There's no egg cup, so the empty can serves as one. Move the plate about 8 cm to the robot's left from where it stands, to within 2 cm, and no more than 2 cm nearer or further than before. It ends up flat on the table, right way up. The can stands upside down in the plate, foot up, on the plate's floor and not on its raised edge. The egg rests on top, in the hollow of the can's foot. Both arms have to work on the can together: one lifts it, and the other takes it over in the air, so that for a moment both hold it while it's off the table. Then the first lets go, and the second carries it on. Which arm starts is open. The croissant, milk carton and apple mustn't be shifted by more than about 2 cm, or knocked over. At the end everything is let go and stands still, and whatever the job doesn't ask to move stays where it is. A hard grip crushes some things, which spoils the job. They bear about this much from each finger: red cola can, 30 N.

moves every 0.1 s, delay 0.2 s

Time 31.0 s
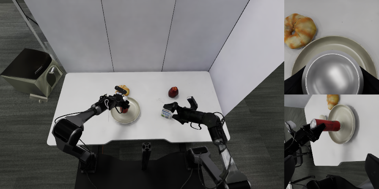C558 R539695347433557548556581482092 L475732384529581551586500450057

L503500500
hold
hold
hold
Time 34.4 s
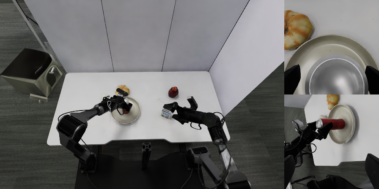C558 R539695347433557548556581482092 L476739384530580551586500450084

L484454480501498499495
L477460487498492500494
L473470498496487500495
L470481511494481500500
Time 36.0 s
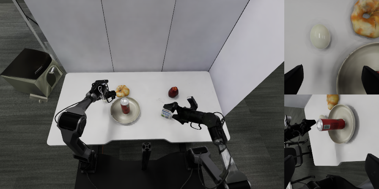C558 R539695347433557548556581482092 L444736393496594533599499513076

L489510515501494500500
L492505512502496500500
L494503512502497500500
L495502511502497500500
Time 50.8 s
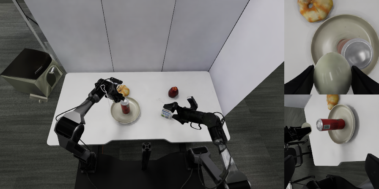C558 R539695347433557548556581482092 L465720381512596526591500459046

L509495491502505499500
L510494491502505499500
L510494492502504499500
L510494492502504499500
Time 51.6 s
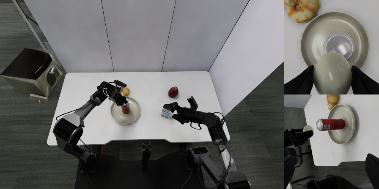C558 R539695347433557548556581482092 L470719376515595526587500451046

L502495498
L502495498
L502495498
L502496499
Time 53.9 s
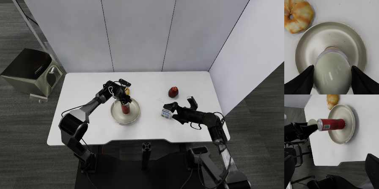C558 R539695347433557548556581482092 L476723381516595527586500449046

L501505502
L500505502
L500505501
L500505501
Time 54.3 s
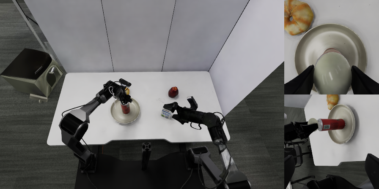C558 R539695347433557548556581482092 L476723382517594528586500449046

L500505501
L500504501
L500502501
hold
hold
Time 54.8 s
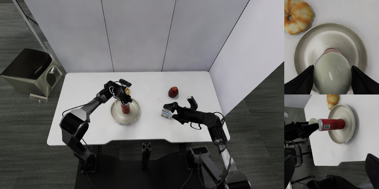C558 R539695347433557548556581482092 L476724382516595528586500450046

hold
L500501501500500501522
L500501501500500501522
L500500500500500500513
L501497500
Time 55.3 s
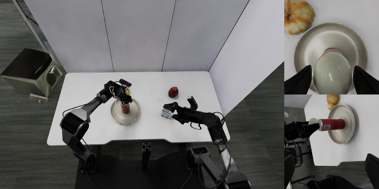C558 R539695347433557548556581482092 L476725382516595527587500450060

L501496500
L500496500
L500497500
L499490498
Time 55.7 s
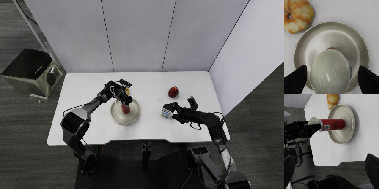C558 R539695347433557548556581482092 L476725382515595527587500450066

L498484496
L494472489501500499500
L491464483502501499500
L488468478504501498500
L487476477505501497500
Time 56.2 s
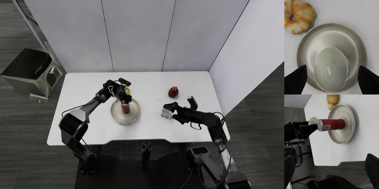C558 R539695347433557548556581482092 L475720381516595528587500450066

L488486478505501497500
L489493481504501498500
L492495486504501498500
L496498491503501499500
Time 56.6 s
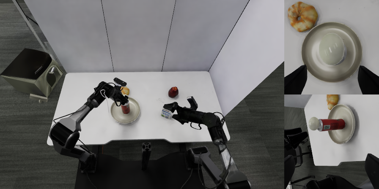C558 R539695347433557548556581482092 L472711375519592534587500450066

L497499492503501499500
L496501492
L495500491503501499500
L495500492503501499500
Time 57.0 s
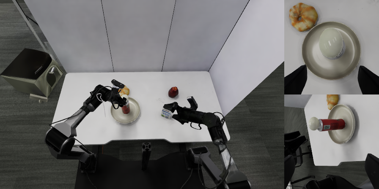C558 R539695347433557548556581482092 L470709372522590537586500450066

L495500492503501498500
L496500493503501499500
L497501495
L498502497
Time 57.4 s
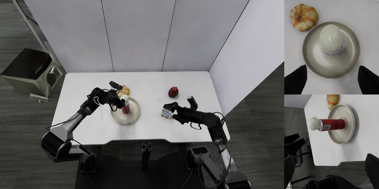C558 R539695347433557548556581482092 L469708369524588540586500449067

L499503498
L499503498
L499503499
L499503499
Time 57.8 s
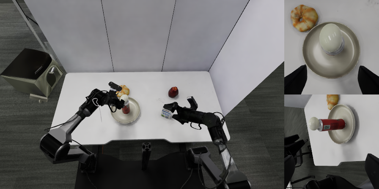C558 R539695347433557548556581482092 L468708369524588541586500449067

L499502499
hold
hold
hold
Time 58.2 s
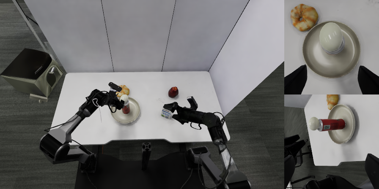C558 R539695347433557548556581482092 L468708369524588541586500449067

hold
hold
hold
hold
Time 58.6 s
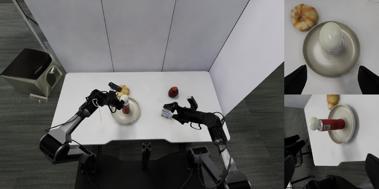C558 R539695347433557548556581482092 L468708368524588541586500449067

hold
hold
hold
hold
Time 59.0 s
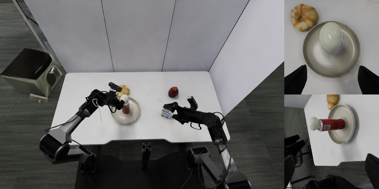C558 R539695347433557548556581482092 L468708368524588541586500449067

hold
hold
hold
hold
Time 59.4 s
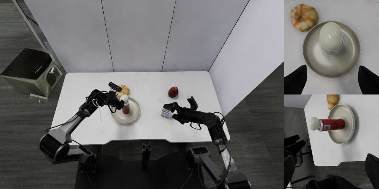C558 R539695347433557548556581482092 L468708368524588541586500449067

done
